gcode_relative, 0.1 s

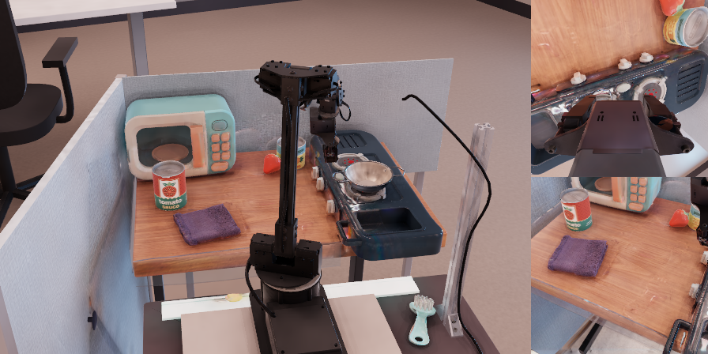R 318 -142 137, 32 -13 -94, 92 -17 34, 51. Camera -747 144 696, 86 -13 -50, -15 -99 0

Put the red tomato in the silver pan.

G91 G1 X22.1 Y11.5 Z-4.2 A-0.4 B2.4 C5.9 S51.5
